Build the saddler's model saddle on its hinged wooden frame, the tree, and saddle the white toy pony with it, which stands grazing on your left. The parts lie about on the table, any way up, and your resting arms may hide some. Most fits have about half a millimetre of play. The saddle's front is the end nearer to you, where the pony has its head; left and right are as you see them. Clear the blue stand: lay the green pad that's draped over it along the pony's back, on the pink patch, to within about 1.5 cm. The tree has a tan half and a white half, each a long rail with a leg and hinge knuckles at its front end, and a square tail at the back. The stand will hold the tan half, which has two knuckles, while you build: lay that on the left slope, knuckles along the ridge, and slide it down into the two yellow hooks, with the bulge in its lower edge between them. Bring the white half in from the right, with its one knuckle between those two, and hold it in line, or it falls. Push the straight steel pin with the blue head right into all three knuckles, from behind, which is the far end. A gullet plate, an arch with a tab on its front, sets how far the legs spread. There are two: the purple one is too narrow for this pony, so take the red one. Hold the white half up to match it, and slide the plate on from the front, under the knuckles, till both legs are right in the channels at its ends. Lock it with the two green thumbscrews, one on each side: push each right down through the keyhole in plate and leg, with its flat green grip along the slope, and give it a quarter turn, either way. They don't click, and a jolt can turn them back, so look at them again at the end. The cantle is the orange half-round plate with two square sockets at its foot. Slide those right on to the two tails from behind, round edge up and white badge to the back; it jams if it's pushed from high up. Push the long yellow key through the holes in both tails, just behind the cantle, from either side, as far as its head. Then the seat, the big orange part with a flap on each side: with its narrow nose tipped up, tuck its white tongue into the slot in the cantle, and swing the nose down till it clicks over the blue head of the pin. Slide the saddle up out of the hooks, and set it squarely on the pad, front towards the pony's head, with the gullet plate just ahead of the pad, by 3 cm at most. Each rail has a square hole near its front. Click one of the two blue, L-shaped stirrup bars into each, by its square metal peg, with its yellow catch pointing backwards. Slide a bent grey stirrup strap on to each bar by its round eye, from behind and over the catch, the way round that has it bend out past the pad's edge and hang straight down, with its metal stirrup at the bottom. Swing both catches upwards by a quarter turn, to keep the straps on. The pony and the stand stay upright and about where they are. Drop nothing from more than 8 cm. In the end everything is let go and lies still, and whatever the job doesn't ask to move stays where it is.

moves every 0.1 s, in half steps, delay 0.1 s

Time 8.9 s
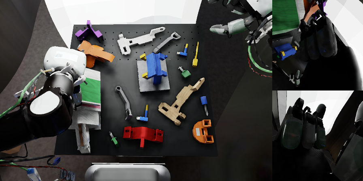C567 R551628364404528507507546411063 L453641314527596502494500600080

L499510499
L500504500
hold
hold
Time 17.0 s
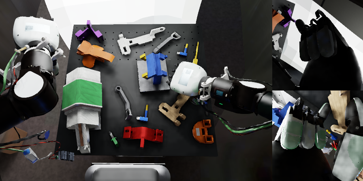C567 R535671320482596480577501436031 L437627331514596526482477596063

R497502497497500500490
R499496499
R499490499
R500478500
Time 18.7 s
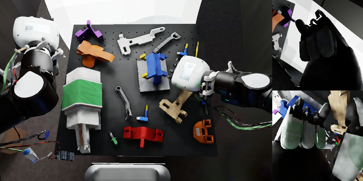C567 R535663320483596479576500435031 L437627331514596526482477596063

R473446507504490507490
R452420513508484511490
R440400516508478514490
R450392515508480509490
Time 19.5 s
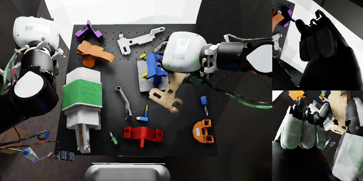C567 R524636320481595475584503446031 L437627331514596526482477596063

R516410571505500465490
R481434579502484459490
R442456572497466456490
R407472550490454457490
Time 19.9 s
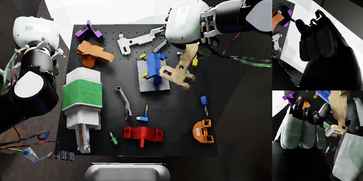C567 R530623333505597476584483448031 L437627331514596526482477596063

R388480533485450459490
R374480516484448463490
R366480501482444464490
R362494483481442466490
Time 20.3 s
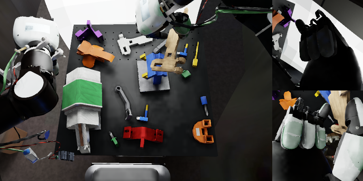C567 R517620340536590474587458475031 L437627331514596526482477596063

R359504469481442468490
R393554472485458478490
R431596480490472487490
R483616491495486491490
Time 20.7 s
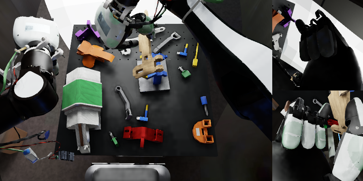C567 R497624338557580481582444507031 L437627331514596526482477596063

R524614499496498493490
R534578504
R535548505
R524526505
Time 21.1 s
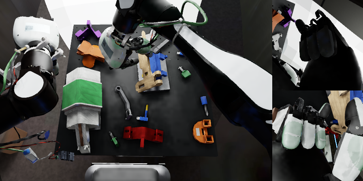C567 R499643338561577481580440511031 L437627331514596526482477596063

R518518502
R516514502
R513512502
R507508502
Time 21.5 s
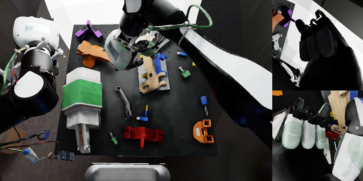C567 R502646338561577481580440511031 L437627331514596526482477596063

R503504500
hold
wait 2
R504504502
R508508503499502501490
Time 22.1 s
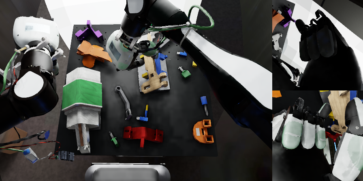C567 R503647339560577481580440511031 L437627331514596526482477596063

R511510503
R513510502497504500490
R510508502
R506508500
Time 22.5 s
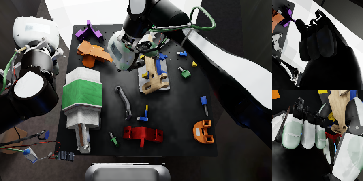C567 R504648339560577480580441511031 L437627331514596526482477596063

R503506500
R503506500
R499508499500498500490
R494508497
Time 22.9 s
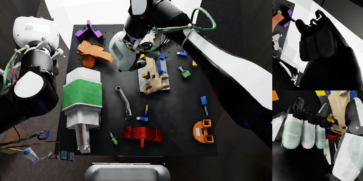C567 R505649339560577480580441511031 L437627331514596526482477596063

R492508497497498500490
R490508498
R490508498497498500490
R487510498
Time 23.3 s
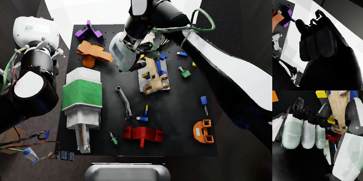C567 R504650339560578479580441511031 L437627331514596526482477596063

R487510495497498497490
R489508494
R489508497
R490508501
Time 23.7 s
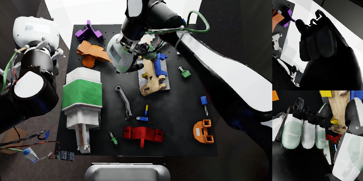C567 R502652339560577479580441513031 L437627331514596526482477596063

R493506501
R496506496
R497506497
R500504500503500500490
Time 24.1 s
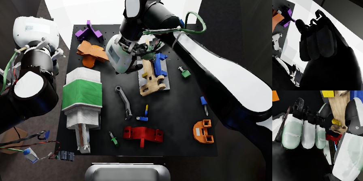C567 R502653339561577479579441513031 L437627331514596526482477596063

R500500503503502500490
R500496503504504502490
hold
hold
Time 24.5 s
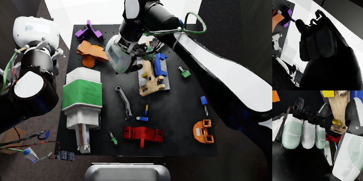C567 R502653339561577479579440511031 L437627331514596526482477596063

hold
hold
hold
R500500500500500500518
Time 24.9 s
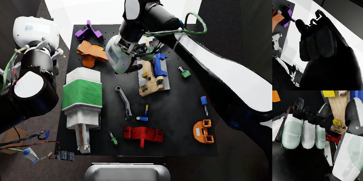C567 R501653339560577479580441511031 L437627331514596526482477596063

R500500500500500500518
R500500500500500500511
R500500500500500500507
R500500500500500500506
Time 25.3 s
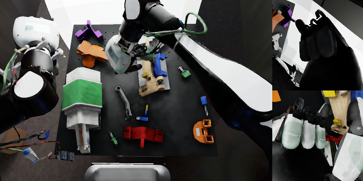C567 R501653339560577479580441511035 L437627331514596526482477596063

R500500500500500500505
R500500500500500500505
R496492498500500500505
R492484500
R484464501
R480448505
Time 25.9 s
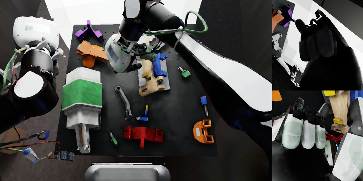C567 R501651339560577479580441510036 L437627331514596526482477596063

R482462504
R487482501
R494496500
hold
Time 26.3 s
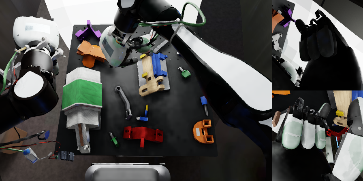C567 R498644339559578480581442510036 L437627331514596526482477596063

hold
hold
hold
R496482501499498501507 L517510514499498496495
R491462503500498503507 L533520526496496493495
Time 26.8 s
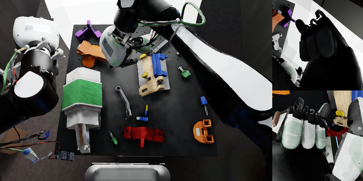C567 R499644339559578479580441511037 L437627331514595526482477595063

R500472508497500520510 L556532544495498491493
R510488513495500538509 L575538555495498489495
R529494519493506551511 L593544566493500484493
R556494529496512554509 L607548574492500483494
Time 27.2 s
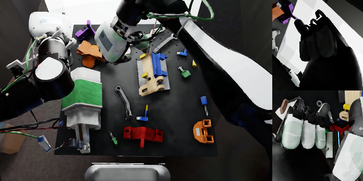C567 R495640340545587479589457516042 L445633339521595525476481595056

R567488535500518555511 L612550576493500484492
R574484540503522555509 L616552577493500484494
R580482543507524554511 L619554575492500483493
R587482547512528553509 L617554573492498483495
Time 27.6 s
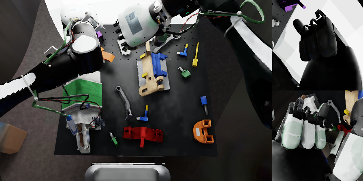C567 R502636346507598479599495509048 L462642354532593521471488595048

R601484553515534547509 L616552572492498483495
R612484553515538541507 L616552569493498481500
R614484549515538533506 L606548559496498484500
R609484542515534524506 L595544547495500489500
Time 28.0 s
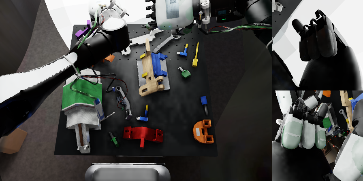C567 R516632356472596493596527492052 L480651368542589518467496594043

R594486532512528519505 L573548527496500493500
R582486524511524514505 L549550514
R563490517507520510505 L532548502
R551490512504516507505 L521540499
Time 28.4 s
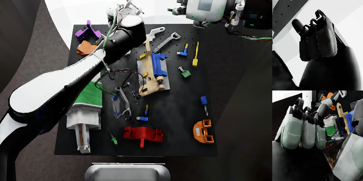C567 R532628363461591508589540478053 L491660373547587517466500594042

R530494508503508503500 L511522500
R514498503 L506508500
R503500500
hold
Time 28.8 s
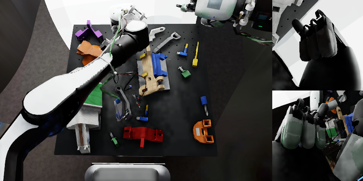C567 R537627364459591512587542475053 L492664373546587517466500594042

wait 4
L503514503
L504528504501502501500
L507536502
L511536497
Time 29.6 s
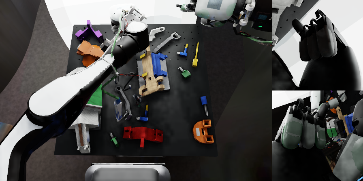C567 R537627364459590512587543475053 L492666375546587518466499594042

L511524497497502500494
L511516497499502501494
L507510499500500500490
L503510497500500500492
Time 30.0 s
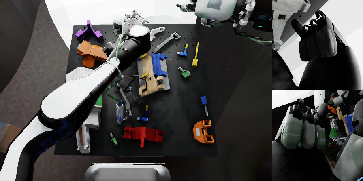C567 R536627364459590512587543475053 L493670375546587517467499594037

L501506499500500500477
L499504499499500501480
L499502499500500500488
L500502500500500500492
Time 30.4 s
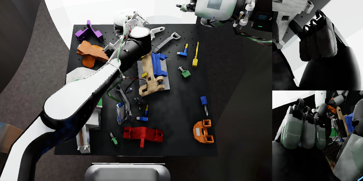C567 R536627364459590512587543475053 L494671375546587517467499594023

L499502499499500501492
L499502499500500500492
L499496499
L497490500
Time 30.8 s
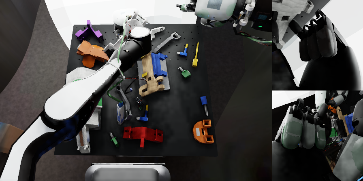C567 R536627364459590512587543475053 L494671375546587517467499594023

L496478501
L494470503
L497458503
L497452503
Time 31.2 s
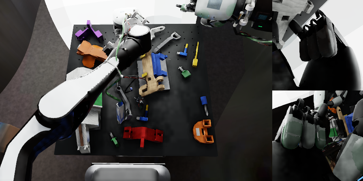C567 R536627364459590512587543475053 L494668374546587516467500594023

L496468504
L496484504
L496496501
hold
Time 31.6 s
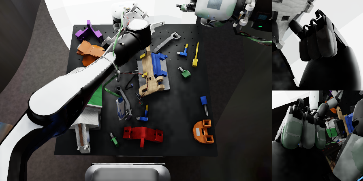C567 R536627364459590512587543475053 L493663375546587517467499594023

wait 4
L500480500
L503462503
L503432509
L501412513504498499490
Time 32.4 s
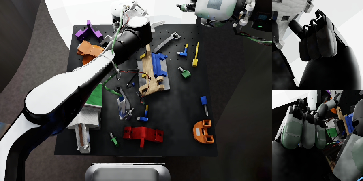C567 R536627364459590512587543475053 L493660374545588516467500594023

L497390514504496499490
L493378510
L490370504
L489368500
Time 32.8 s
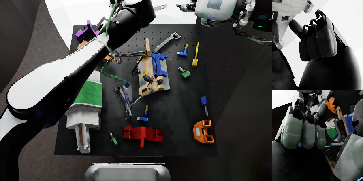C567 R536627364459590512587543475054 L493640375544588517466499594023

L480372488501502504490
L474376478500506511490
L474418470498516527490
L474458467495522541490
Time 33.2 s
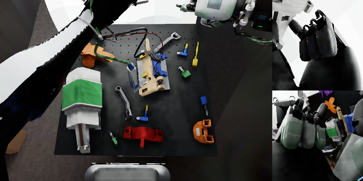C567 R536627364459590512587543475054 L489617372538592514471497596023

L481498466492526549490
L487516469492526549490
L489520471493526551490
L491518473493526551490
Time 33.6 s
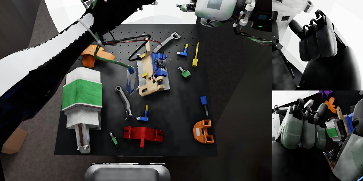C567 R536627364459590512587543475054 L484614366506600505489495599023

L493512476493526551490
L496508476495526549490
L498502477496526551490
L500500477496526551490
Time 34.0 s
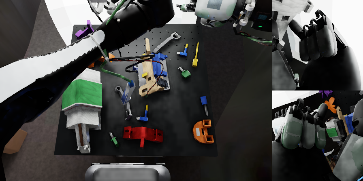C567 R536627364459590512587543475054 L482615362470595503509499600023

L505498479496526551490
L508496479496526551490
L513492479498526549490
L516490479499526551490
